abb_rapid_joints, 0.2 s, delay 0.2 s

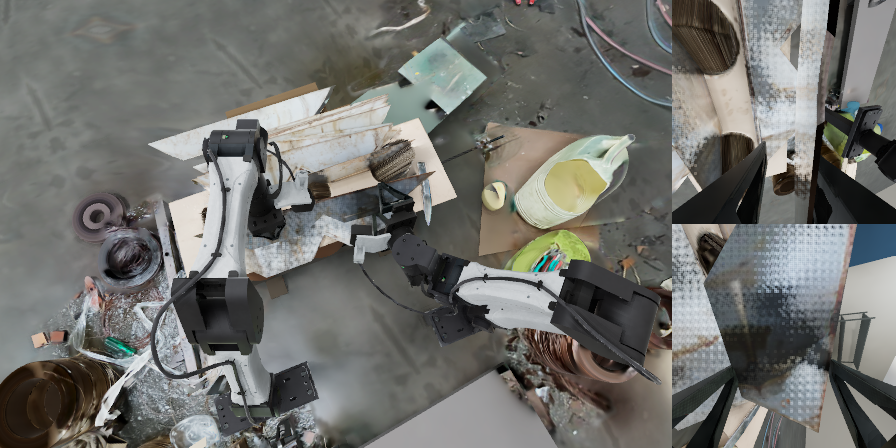R joints 43 72 11 37 38 -65, 289 -121 108, 95 4 -31, 31 -16 94, 95. L joints -21 120 109 -94 6 69, 317 111 127, -27 0 -96, -96 -1 27, 39. Camera 81 58 892, 25 -9 -96, -36 -93 0
T_ROB_R: MoveAbsJ [43.0,71.6,11.0,37.3,38.4,-65.0], vmax, fine, tool0;
T_ROB_R: g_MoveTo 94.9;
T_ROB_L: MoveAbsJ [-20.7,120.4,109.4,-93.6,5.7,69.3], vmax, fine, tool0;
T_ROB_L: g_MoveTo 38.8;

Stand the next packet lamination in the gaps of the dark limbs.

T_ROB_R: MoveAbsJ [43.6,73.8,8.9,34.2,38.1,-68.3], vmax, fine, tool0;
T_ROB_R: g_MoveTo 69.8;
T_ROB_L: MoveAbsJ [-21.1,118.9,109.4,-94.1,4.8,68.6], vmax, fine, tool0;
T_ROB_L: g_MoveTo 43.9;
